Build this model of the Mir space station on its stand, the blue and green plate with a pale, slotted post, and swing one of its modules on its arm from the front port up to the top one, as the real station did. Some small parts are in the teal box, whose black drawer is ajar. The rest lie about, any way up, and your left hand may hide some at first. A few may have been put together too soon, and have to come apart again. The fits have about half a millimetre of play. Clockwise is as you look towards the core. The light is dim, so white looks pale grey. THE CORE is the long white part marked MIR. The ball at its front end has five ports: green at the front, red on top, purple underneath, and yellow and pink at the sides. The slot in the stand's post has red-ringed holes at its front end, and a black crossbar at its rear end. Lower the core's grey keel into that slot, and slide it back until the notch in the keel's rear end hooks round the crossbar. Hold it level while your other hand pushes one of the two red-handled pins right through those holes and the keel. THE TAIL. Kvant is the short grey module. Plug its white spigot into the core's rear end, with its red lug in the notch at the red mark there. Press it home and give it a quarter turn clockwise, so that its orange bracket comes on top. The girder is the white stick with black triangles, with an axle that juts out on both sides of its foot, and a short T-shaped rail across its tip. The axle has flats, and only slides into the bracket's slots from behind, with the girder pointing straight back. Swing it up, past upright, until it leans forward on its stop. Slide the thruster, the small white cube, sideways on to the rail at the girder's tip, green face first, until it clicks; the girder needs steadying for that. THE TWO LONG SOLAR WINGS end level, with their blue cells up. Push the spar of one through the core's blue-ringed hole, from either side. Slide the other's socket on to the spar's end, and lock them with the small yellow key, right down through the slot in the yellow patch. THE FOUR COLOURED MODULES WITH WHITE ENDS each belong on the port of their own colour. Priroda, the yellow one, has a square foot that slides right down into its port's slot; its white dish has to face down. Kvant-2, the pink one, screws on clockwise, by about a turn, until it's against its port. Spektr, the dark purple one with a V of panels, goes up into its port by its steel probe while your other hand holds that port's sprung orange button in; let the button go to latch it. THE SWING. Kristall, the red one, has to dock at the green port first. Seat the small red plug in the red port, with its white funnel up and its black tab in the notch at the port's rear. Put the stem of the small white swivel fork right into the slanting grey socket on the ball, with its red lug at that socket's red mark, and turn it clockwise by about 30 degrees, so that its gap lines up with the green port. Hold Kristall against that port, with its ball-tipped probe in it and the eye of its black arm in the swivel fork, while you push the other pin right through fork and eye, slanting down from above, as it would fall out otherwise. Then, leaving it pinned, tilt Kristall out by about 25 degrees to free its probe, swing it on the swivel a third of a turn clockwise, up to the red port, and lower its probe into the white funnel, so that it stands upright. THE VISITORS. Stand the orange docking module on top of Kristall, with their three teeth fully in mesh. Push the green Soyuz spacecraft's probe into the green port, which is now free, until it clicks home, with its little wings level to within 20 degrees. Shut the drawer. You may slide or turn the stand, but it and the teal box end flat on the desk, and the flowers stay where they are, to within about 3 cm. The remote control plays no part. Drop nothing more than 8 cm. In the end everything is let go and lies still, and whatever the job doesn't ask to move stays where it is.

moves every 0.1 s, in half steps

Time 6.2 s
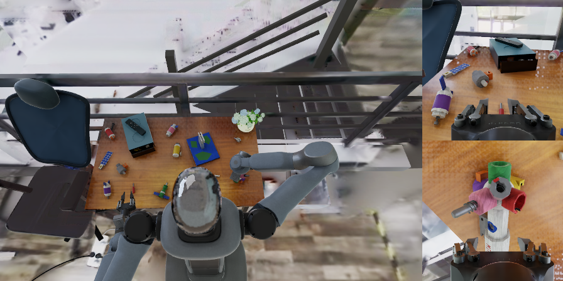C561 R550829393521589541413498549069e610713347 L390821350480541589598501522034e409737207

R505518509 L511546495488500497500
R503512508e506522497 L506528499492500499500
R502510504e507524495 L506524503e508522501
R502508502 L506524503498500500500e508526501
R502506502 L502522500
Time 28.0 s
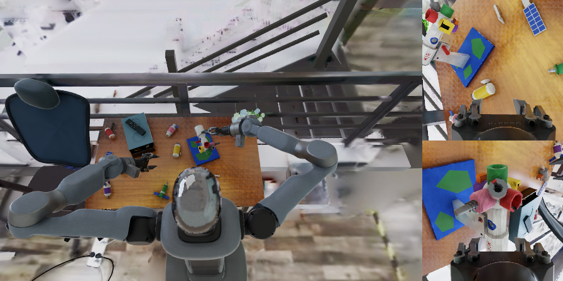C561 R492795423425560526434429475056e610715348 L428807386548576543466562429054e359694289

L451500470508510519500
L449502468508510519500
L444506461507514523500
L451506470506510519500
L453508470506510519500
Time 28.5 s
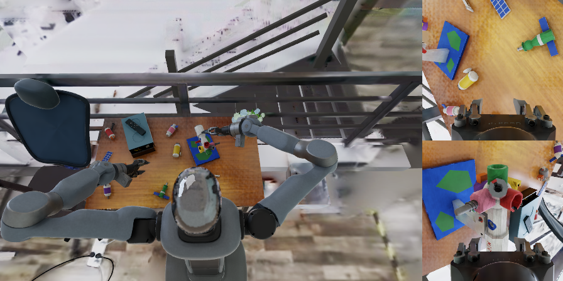C561 R492795423425561526434429475056e609714348 L414808379538581544447559438054e366680285

L444512465509512523500
L451512468508510519500
L454514466506510519500
L444516465507512523500
L451514468506510519500
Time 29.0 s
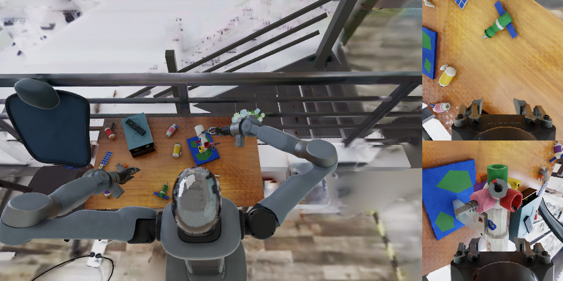C561 R492795423425561526434429475056e609714348 L400811371527584547430551449054e371673283

Re496488502 L453514468506510519500
Re496488502 L443516467509512523500
L451516468508510519500
L452516466506510519500
L444516465507512523500
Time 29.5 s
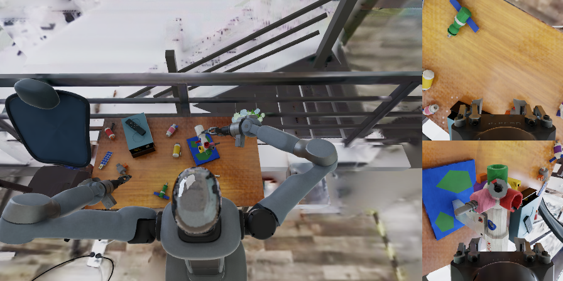C561 R492795423425561526434429475056e609712348 L389814365517584551418541460054e374670282

L452516466506508519500
L452516466506510519500
L442518463507512523500
L446518465506508521500
L448518466506510521500
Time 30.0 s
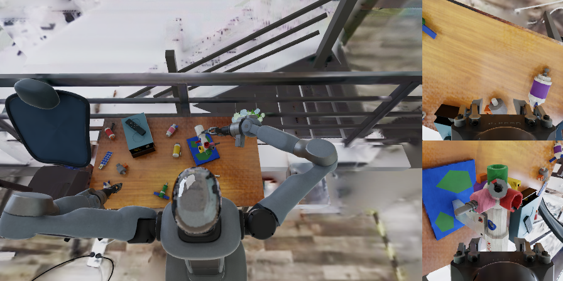C561 R492795423425561526434429475056e609712348 L375818356505582557407525473054e374669285

L442518463507512523500
L446518463506508519500
L448518466504508519500
L447518468506510521500
Re496488502 L451518468506508519500
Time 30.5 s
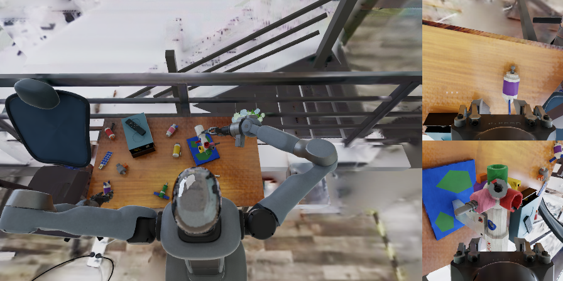C561 R492795423425561526434429475056e609712348 L363820350498578562402510483054e372671288

Re496488502 L467514476503504510500e485520470
L477518491499502506500e483524458
L481520510502502504500
L487520511502502504500
L487516509
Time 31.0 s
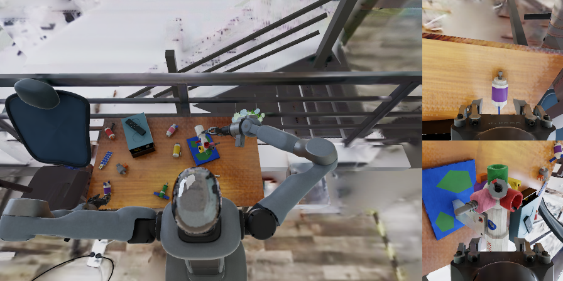C561 R492795423425561526434429475056e608711348 L358825348495577563401504487054e368677283

L491514507e487522470
L491512505502500502500e488524464
L489510505
L493510505502500502500
L491512505
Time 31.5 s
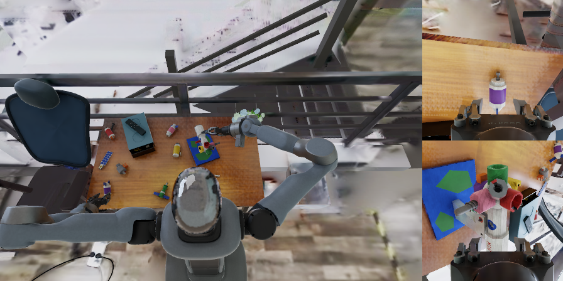C561 R492795423425561526434429475056e608711348 L356828350494576564401503487054e365681279

L494510503e494516479
L494504501e497510477
L496502500
hold
L498504498
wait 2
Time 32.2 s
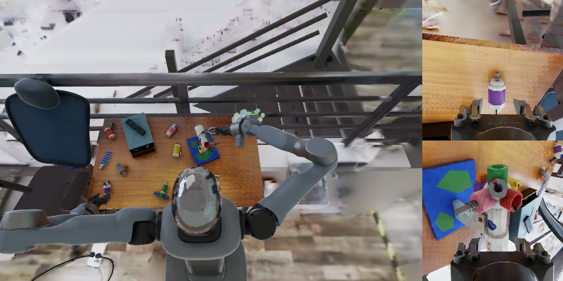C561 R492795423425561526434429475056e608711348 L356828350494576565401503487054e365684277

hold
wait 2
L499512510500502502500
L500522518
L499520522
L498516518
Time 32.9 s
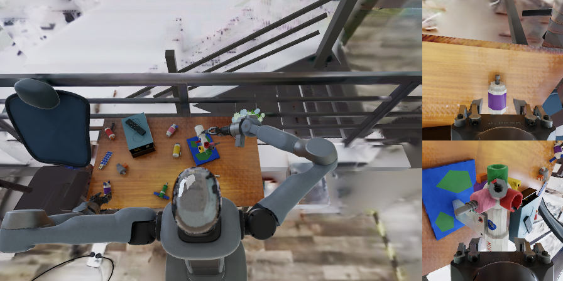C561 R492795423425561526434429475056e608711348 L356832353493576564401502488054e362687277

L499510512
L499508510e495514487
L499508510e495514487
L497506510
L499506508
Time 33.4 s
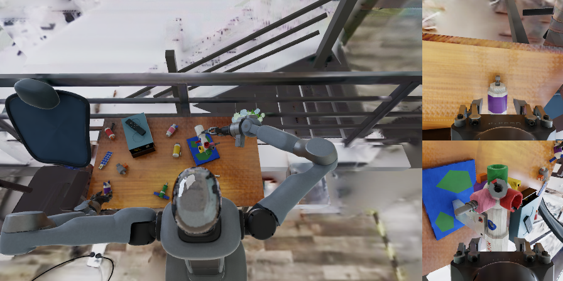C561 R492795423425561526434429475056e608711348 L355835355493576564401502488054e361691276

L499506510
L501506512
L499504510
L499500506500500500460
L500498504500500500460
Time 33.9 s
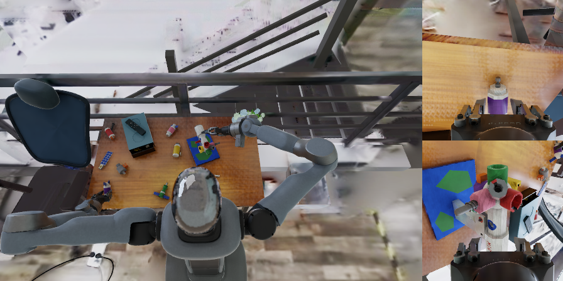C561 R492795423425561526434429475056e608711348 L355836356493577564401502488044e360693277

L500498504502500500460
L500498504502500500467
L500498502500500500467
L498498502500500500467
L498496502
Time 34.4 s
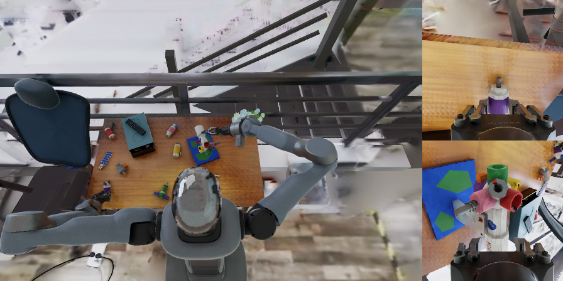C561 R492795423425561526434429475056e609711348 L355836356493576564401502488034e360692277

L498496502
L500498502
L500498502
L500496502
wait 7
R523482493491508509460 L505472505
R544464485482516520460 L509444505
R552462488482520520460 L536450516
R542468485484516518473 L562474521
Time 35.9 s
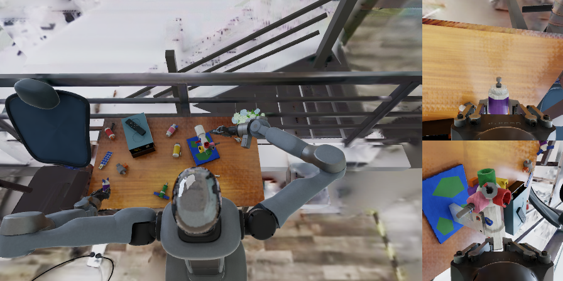C561 R499789421421555527441420488015e615712341 L357828357492576564401501487034e363686274

R532472486486512515485 L568486522
R532476488486512513500 L564486522
R532474488486512513500 L568486524
R536474488486514515500 L578486525e494506515
R523484491493508509500 L554492516e494504515
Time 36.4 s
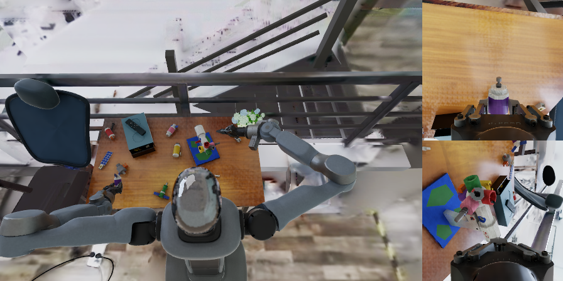C561 R508782418417547531452412506000e622714329 L375824364493576565401501488034e363687275

R521486488491508509500 L553496514499498494490
R528478487486510513500 L558494519497496494490
R536474488486514515500 L577486527499498492490
R523484493493508509500 L552490518499498494490
R516494482489510511500e512502469 L552492516496494485490
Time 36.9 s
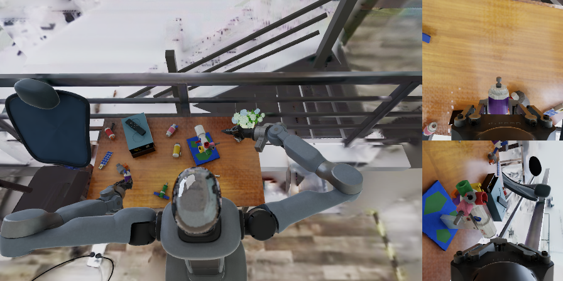C561 R514776416415541534463409519000e626715321 L388822368495578562402507484034e361691276

R520494470484516516500e517508454 L558490521495486477490
R517500472486512513500 L552488522498490482490
R505514460486512515500 L541492515494490479490e496508504
R498524447482518520500 L539494513491484471490e498506502
R496538431475520523500 L540492517494482469490
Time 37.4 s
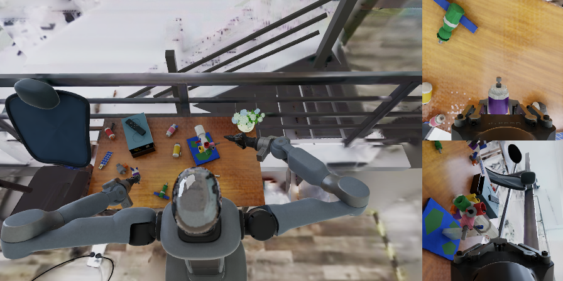C561 R517778409416534541479408534000e629719310 L399821371504581558408525471034e360694275

R492534429477518524500 L538492519494482469490
R494534431477518524500 L538490519492484469490
R494534431477520525500 L536490520494484469490
R494534433477520524500 L536490520494482469490
R494536431477518524500 L536492516492482469490
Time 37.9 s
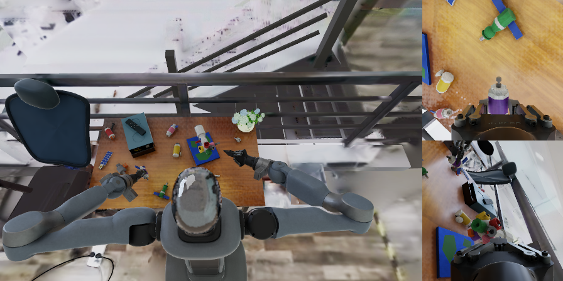C561 R516787391418524552510417554000e631724296 L410819375521582553427549452034e358699274

R494532433477520524500 L536492520492482469490
R496536433475520523500 L536492518494482469490
R494532431477520525500 L536492518494482469490
R498536433477520524500 L536494516492482469490
R496536431475518523500 L536494516492482469490
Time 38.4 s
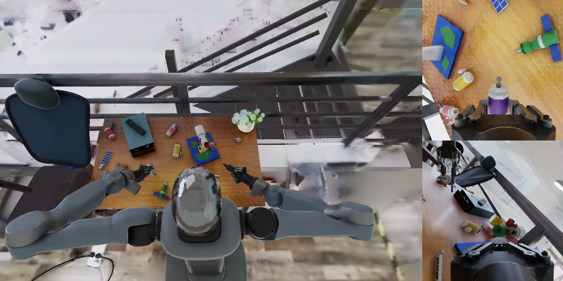C561 R516795376424518563538434565000e631725292 L420816379535578552453562437034e356705275

R496536433475520523500 L538494517492482469490
R490534446477520524500 L539498515492482469490
R485532460477518524500 L539500515492482469490
R474528499475518523500 L537506512492482469490
R466522530475518523500 L537508514492482469490
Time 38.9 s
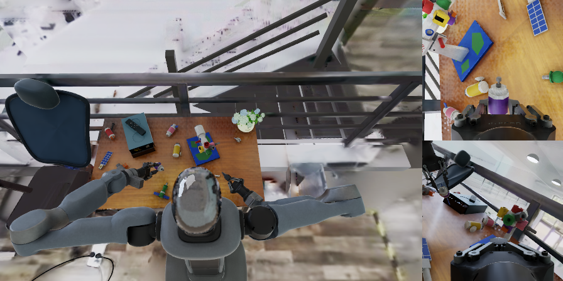C561 R514802371434517573563459566000e628728313 L431815383548570553484567427034e354711278

R458512547479516524500e446530649 L537510512490482467490
R460514552479518524500e438528638 L537510512490482467490
R460514554479518522500 L537512512490482469490
R461514554479518524500 L539510511490482469490
R461512554481518524500e441528578 L539510511490482469490
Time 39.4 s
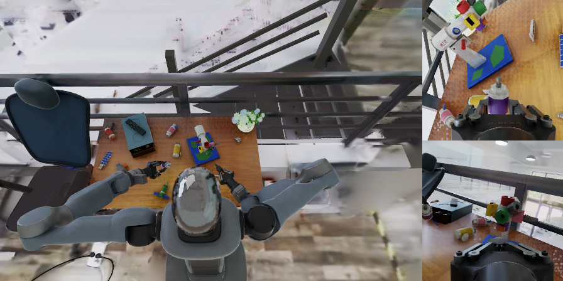C561 R505806385444520581580487558000e615736341 L441816387557559557517560422034e353720283

R463514556481520522500e437524575 L539512511492482469490
R463508558488512515500 L539512511492482469490
R467502563493506509500 L539512509490482467490
R483498540 L539510511490482467490
R492494515 L539512511490482469490
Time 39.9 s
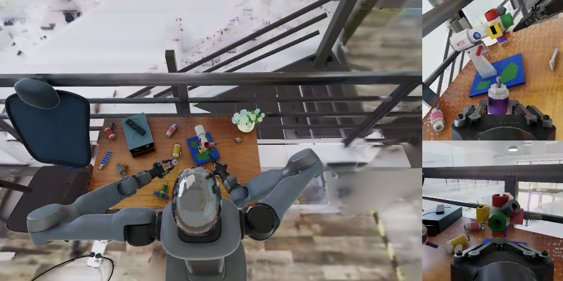C561 R498808397449522584586500552000e605738352 L450817390562546563543547423034e352729288

L539512511490482469490
L539512509490482467490
L539512509490482467490
Re493496507 L539512511490484469490
Re493494507 L541510511492484469490e514570504
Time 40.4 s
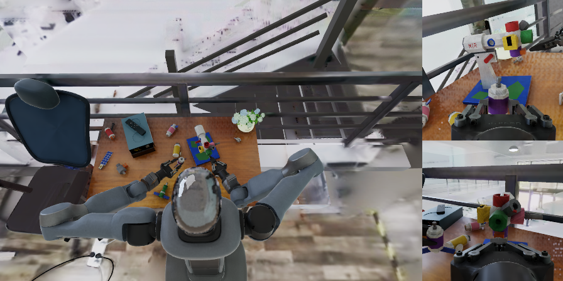C561 R498808397449521583585500552000e605738353 L461819394563532571568522430034e354743293

L543510513492482469490e518576502
L552514516491484473490
L564512522494488479490
L564512520494490483490
L564514518495494489490
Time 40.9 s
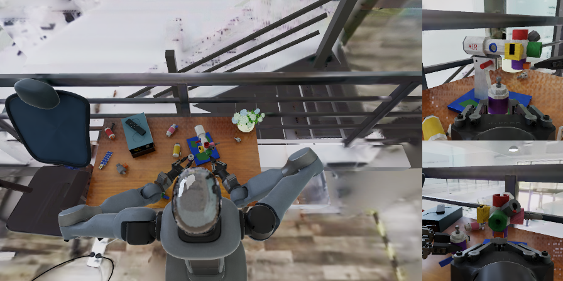C561 R498808397449521583585500552000e604738353 L475821399559524577578503438034e360763296

L566514522
L564510524500500496490
L544506517e532550506
L535508512e528542501
L533506512
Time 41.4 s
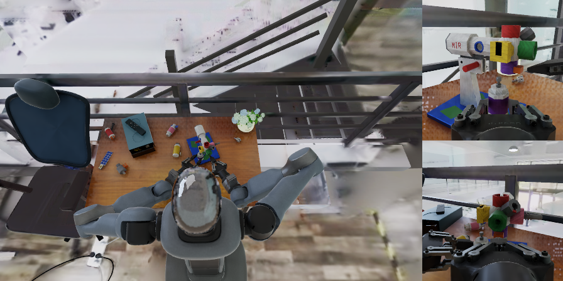C561 R498808397449521583585500552000e604738353 L487823403559524577579502439034e368776299

L533504510
L525502509
L521504507
L518504504
L516502504
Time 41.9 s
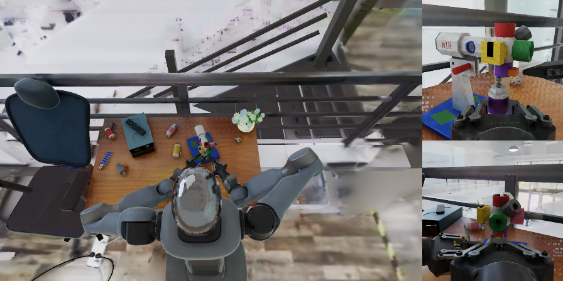C561 R498808397449521583585500552000e604738353 L493823406559523577579501439034e372781302

L516502504
L514502504
L514502504
L514504502
L510502501
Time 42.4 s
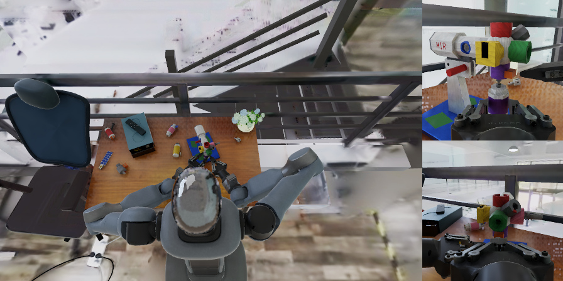C561 R498808397449521583585500552000e604738353 L496824407559523577579501439034e374783303

L504502498
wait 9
R500500504
R499502508502498502500
R497502510
R497504508
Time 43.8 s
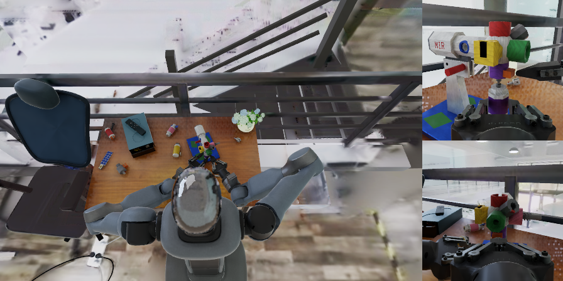C561 R498808399449520583585500552000e604738353 L496824406560523577579501438034e374783303

R495502505
R495498505
R495498505
R495498505
R495498507
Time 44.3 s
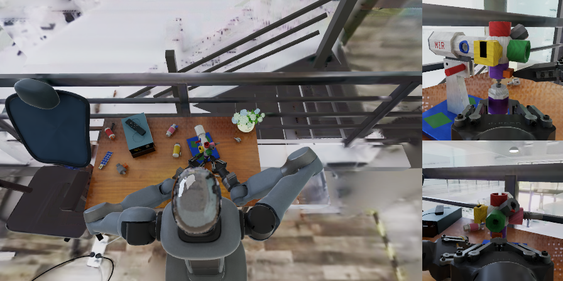C561 R497809400449521583585500552000e604738354 L496824406560523577579501438034e374783303

R495496507
R495496507
R495496509
R500500500
R500500500500500500500
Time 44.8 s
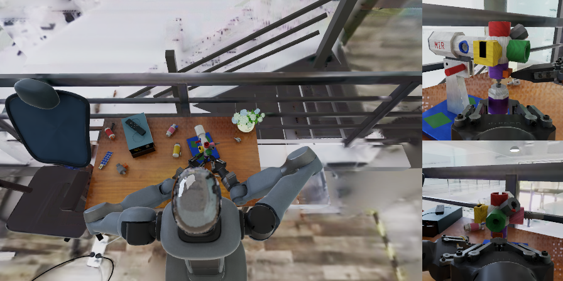C561 R497809400448521583585501553000e603738354 L496824406560523577579501438034e374783303

hold
hold
L502498502
L502498502500498500490
L500494502
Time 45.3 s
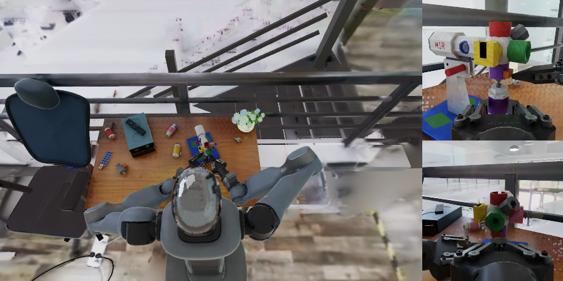C561 R497809400449522583585501553000e603738354 L496824407559523577579501439034e375783303

L500492500
L500488500
L498488502
L498484502
L500480502
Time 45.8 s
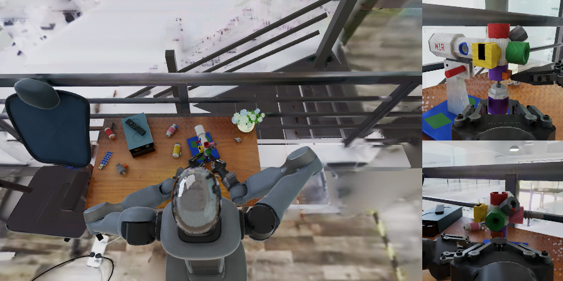C561 R497809400448521583585501553000e603737354 L496823406559524577579501439034e374783303

L502478502
L502476502
L500500500500500500490
L500500500
hold
